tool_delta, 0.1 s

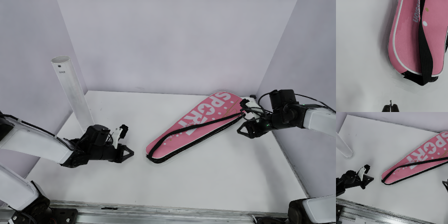R 331 514 493, -35 79 51, -84 -2 -54, 59. L -141 611 429, 65 63 42, 75 -47 -47, 3. Camera 670, 2 66 75, 100 -2 0

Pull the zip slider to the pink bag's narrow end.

R490444550499484494505 L492508532485508488497
